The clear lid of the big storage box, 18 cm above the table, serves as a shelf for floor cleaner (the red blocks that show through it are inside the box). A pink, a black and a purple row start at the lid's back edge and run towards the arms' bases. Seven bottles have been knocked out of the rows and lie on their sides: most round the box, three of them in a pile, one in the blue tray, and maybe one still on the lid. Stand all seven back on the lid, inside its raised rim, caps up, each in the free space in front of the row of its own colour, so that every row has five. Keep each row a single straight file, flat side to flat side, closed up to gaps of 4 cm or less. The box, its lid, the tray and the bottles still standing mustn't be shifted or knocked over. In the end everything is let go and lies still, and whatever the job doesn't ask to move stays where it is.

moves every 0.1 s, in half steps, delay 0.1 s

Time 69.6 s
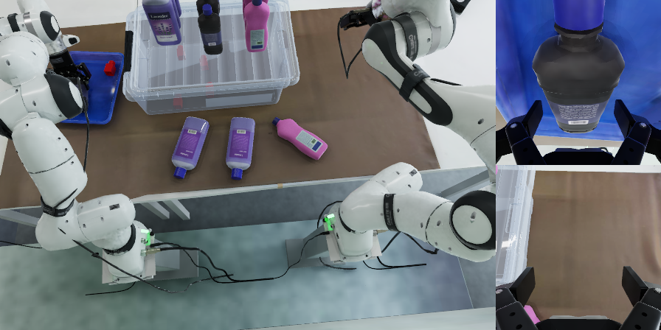C569 R582684429492587549599503512088e621644282 L331770428509588453598500519087e367671355

L501520494
L501520494
L501520494
L500516496
L500512496
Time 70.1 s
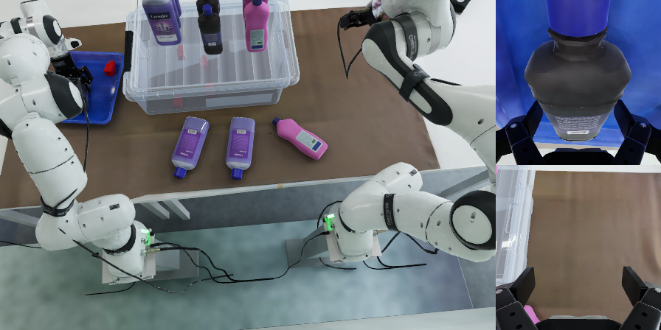C569 R582684429492587549599503512088e621644282 L331773427509588453598500519087e367671355

L500506498
L498504500
L498504500
L498504500
L498504500
L498504500
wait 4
L500502500500500500460
L500502500500500500460
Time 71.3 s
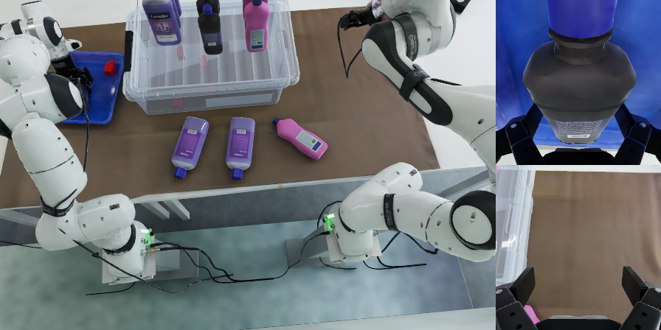C569 R582684429492587549599503512088e621644282 L331774427509588453598500520085e367671355

L500502500500500500460
L500502500500500500460
L500502500500500500460
L500502500500500500460
hold
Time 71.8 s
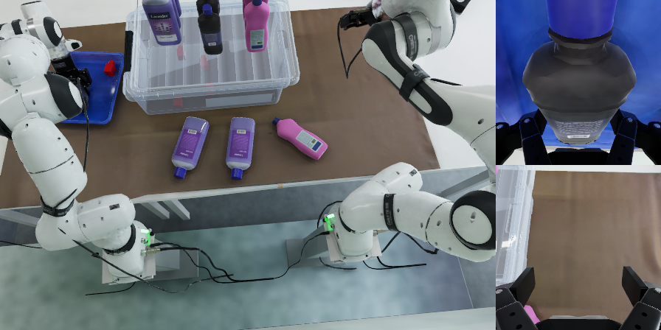C569 R582684429492587549599503512088e621644282 L331774427509588453598500520071e368669354

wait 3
L500472500
L500444500
L508404501506500501490
L518366500512500501490
L532344497520500502490
L549340488524500502490
L564350478526500502490
L575366472528502502490
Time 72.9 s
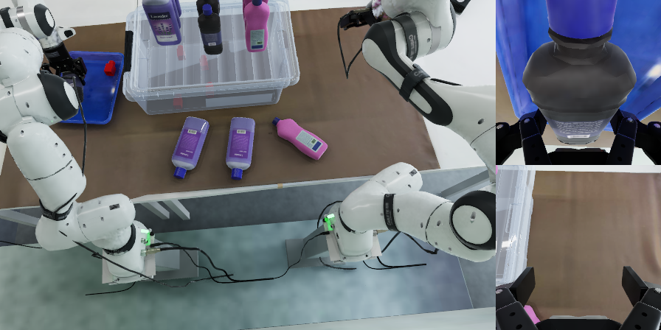C569 R582684429492587549599503512088e621644282 L334756430507593463598500519071e371660347

L585378471530502501490
L593382472532500501490
L601384473534500501490
L609382473536500499490
L617380474538500499490
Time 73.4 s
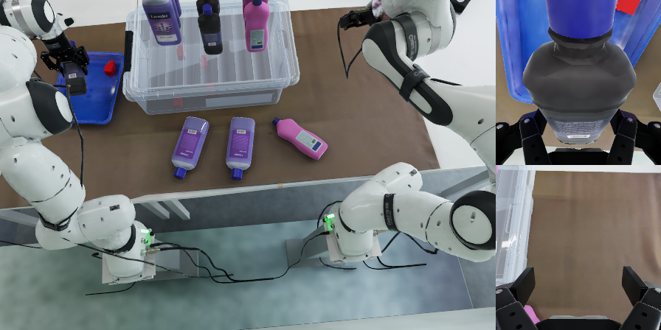C569 R582684429492587549599503512088e621644282 L347739429502598480599502517071e379645329

L623378473540500498490
L629376473544500498490
L633376473546500498490
L599404473534500497490
L591416474530500497490
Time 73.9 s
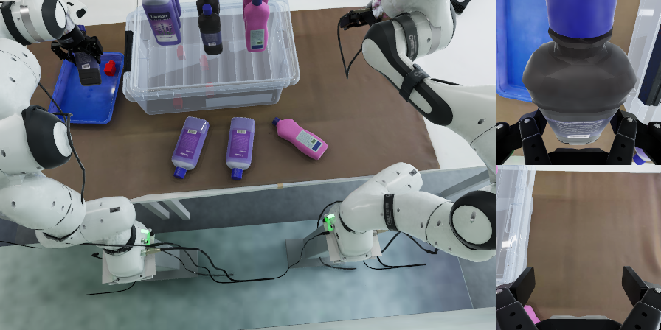C569 R582684429492587549599503512088e621644282 L368721428498600504599501515071e388637309

L586422479530500497490
L593424488534500497490
L601422489534500497490
L606426483535502495490
L606428481535502495490
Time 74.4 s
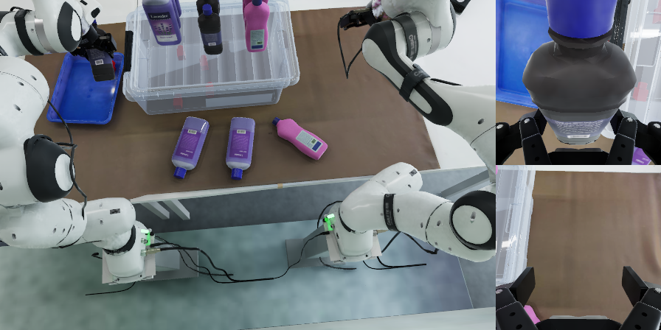C569 R582684429492587549599503512088e621644282 L385712427496598522599501514071e393635294

L604434481535502495490
L604438481534502497490
L604442481536502497490
L604444483536500497490
L600446483534500497490
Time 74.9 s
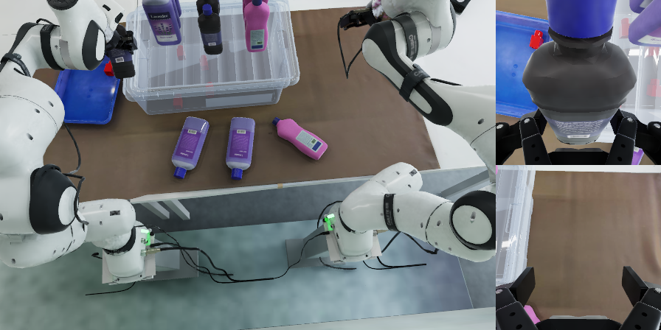C569 R582684429492587549599503512088e621644282 L402708427495592538599500512071e396635284

L598446482534502499490
L594446484534502501490
L592446486536502503490
L589444488536500503490
L589444488536500503490
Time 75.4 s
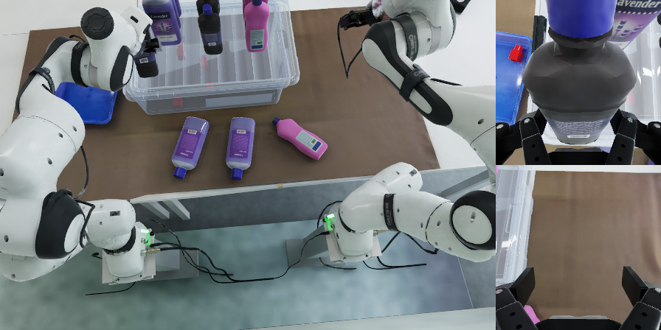C569 R582684429492587549599503512088e621644282 L421706426496584553599498511071e401636276

L585444489536500503490
L581442493536500505490
L577442495536498505490
L575442496538498507490
L572440498538498507490
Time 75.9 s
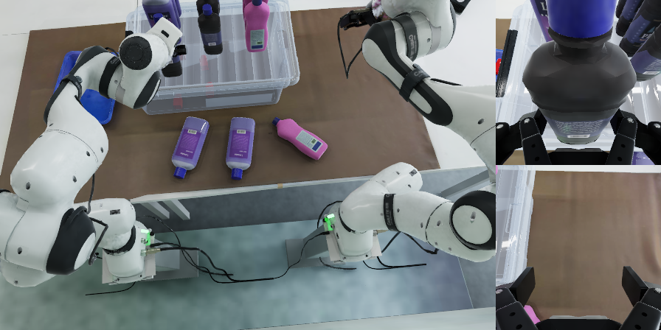C569 R582684429492587549599503512088e621644282 L441704425496574567600498508071e407638272

L570440500538498507490
L560440501536498505490
L554440503536496505490
L544442506534496507490
L539444507534496507490
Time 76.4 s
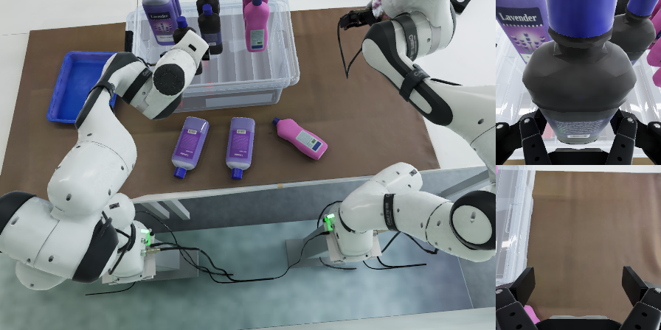C569 R582684429492587549599503512088e621644282 L457704425496563578600498506071e417642270

L537444509532496507490
L537442511532496507490
L537444515530496507490
L538444519526494506490
L536448525522494506490
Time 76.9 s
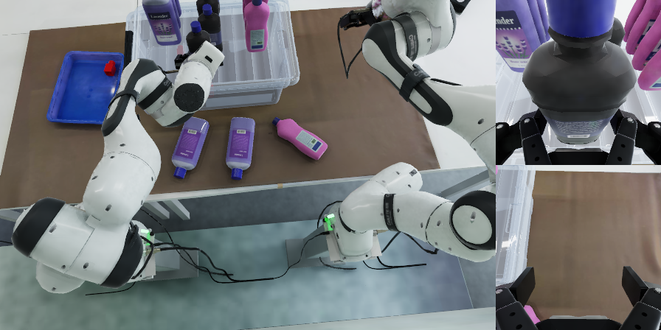C569 R582684429492587549599503512088e621644282 L465706425496555584600499506071e427647269

L535452531520494506490
L527460536518496504490
L519466540516496503490
L507460535516496503490
L503458532516496503490
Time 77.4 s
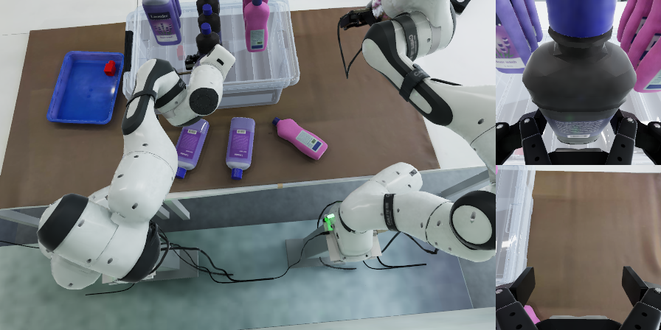C569 R582684429492587549599503512088e621644282 L470710428495553585600500506071e433650271

L501456532516496503490
L503458530516496503490
L504456528516496503490
L504454528516498503490
L504452528516498503490
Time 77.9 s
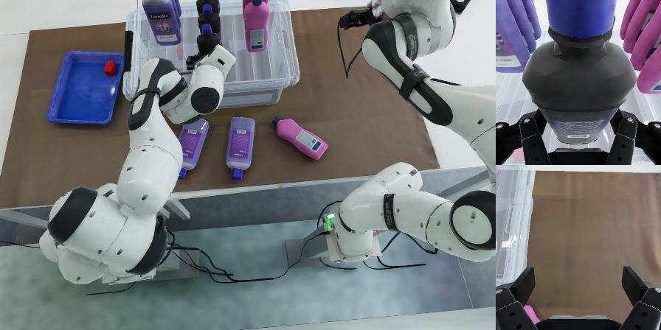C569 R582684429492587549599503512088e621644282 L470713431495553584600500507071e436651274

L502452528516496503490
L502452526516496503490
L502454524514496503490
L502454522514496503490
L500454518514496503490
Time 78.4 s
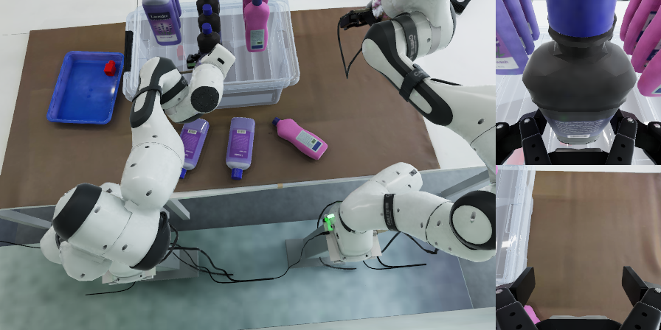C569 R582684429492587549599503512088e621644282 L470714433495553585600499506071e437651276

L500454518514496503490
L501454516514496503490
L501454516514496503490
L501456514514496505490
L503460510512498505490
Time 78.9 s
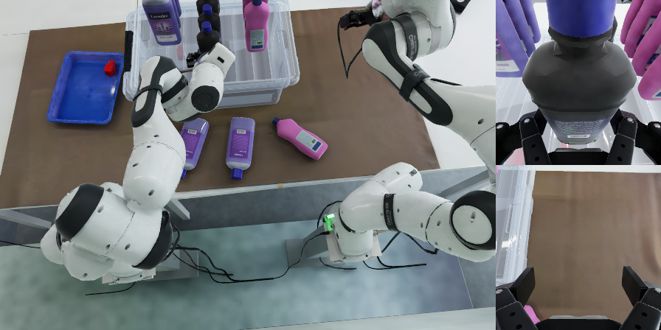C569 R582684429492587549599503512088e621644282 L470712434494550586600499507071e439653276

L501472506508498503490
L498486502
L494496499
L492500499
L492502499
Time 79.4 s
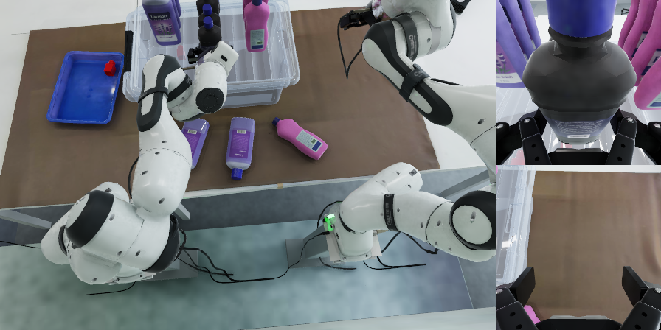C569 R582684429492587549599503512088e621644282 L471708435493546589600501508071e441655274

L494504499
L496506498
L498508496
L500508496
L500508496
L500508496
L502506496
L502506496
L504504496
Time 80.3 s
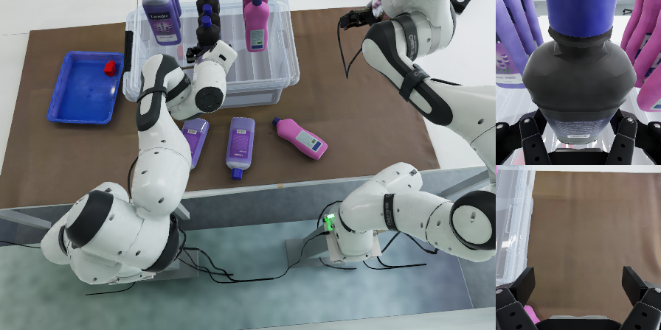C569 R582684429492587549599503512088e621644282 L470708435492546588600501509071e441655274

L504504496
L504504496
L502512502494502499490
L501518508490502499490
L501524508492502499490
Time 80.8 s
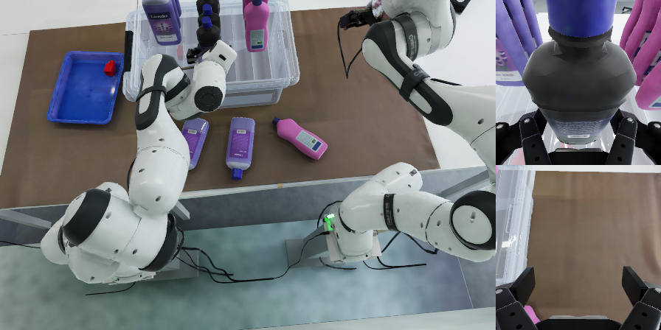C569 R582684429492587549599503512088e621644282 L470709435492548587600499509071e440654275

L503526508494502501490
L505522507
L505520508
L503518510
L503516512
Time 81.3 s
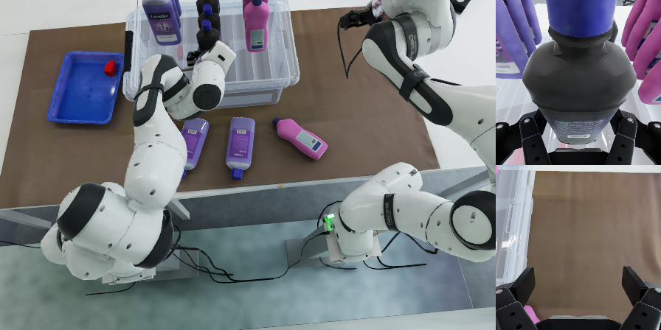C569 R582684429492587549599503512088e621644282 L470713435493551585600499509071e439652277

L501514512
L501512512
L501512512
L501512512
L501512512
L501512512
L501512512
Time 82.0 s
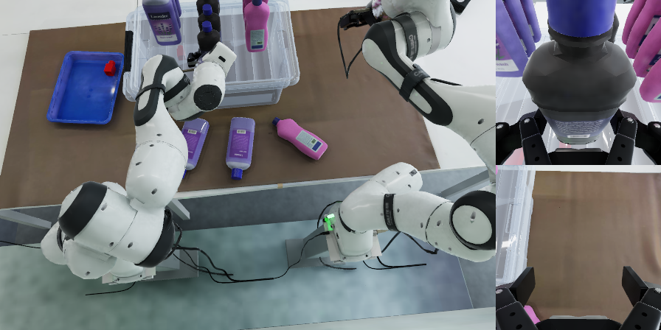C569 R582684429492587549599503512088e621644282 L470714435494552585600499508071e439652277

L501512510
L499512506
L500512502
L500512502
L500512502
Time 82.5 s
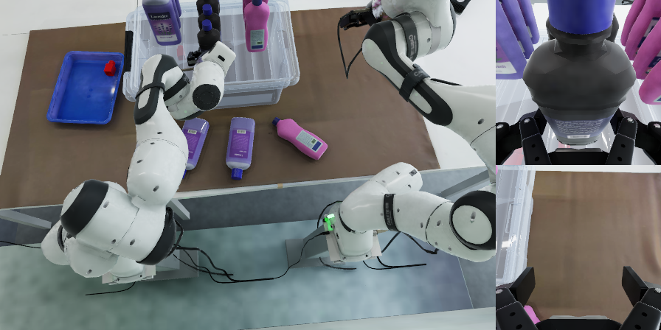C569 R582684429492587549599503512088e621644282 L470714436494551586600498507071e439653278

L500512502
L500512500
L500512500
L500512500
L500512500
L500512500502500504516
L500512500502500504516
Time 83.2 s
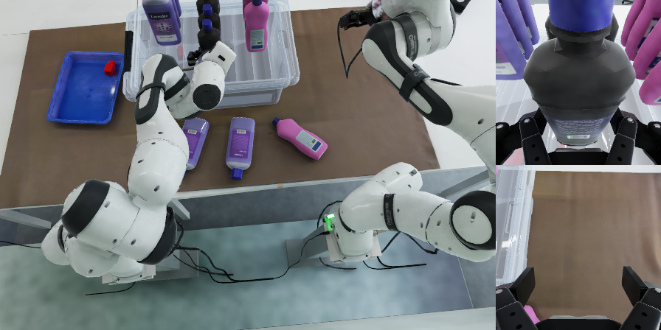C569 R582684429492587549599503512088e621644282 L470714436494551586600499508071e440653279

L500512500502500504516
L500512498502500504510
L496502500
L496494500
L496494500
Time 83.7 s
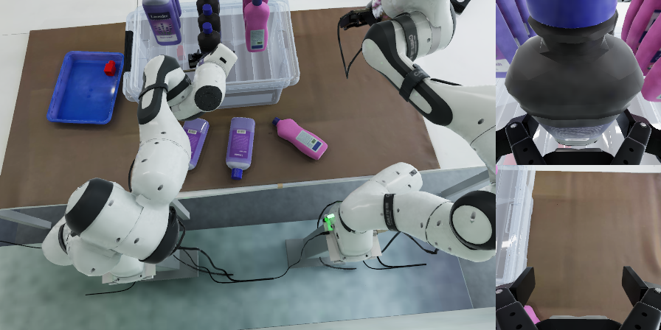C569 R582684429492587549599503512088e621644282 L471716436494551586600500507087e441654279

L496494498
L496496498
L496496498
L496498498
L497482492
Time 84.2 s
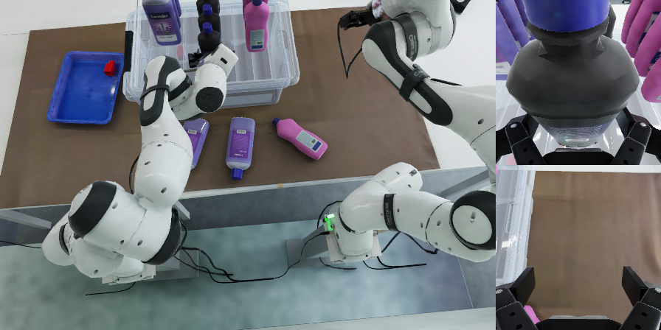C569 R582684429492587549599503512088e621644282 L470715436493550586600501507087e441654278

L499468484
L503450466
L505442448
L506454434490500501500
L504472428484502503500
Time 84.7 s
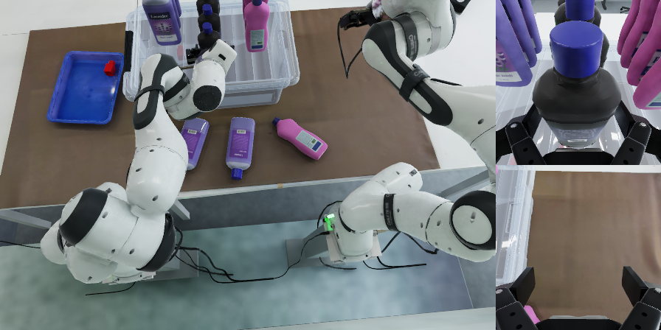C569 R582684429492587549599503512088e621644282 L471704433494547588600499508087e437653272

L505496422476504502500
L507516420470506501500
L511538415464508501500
L516554409460508500500
L520570407458510500500
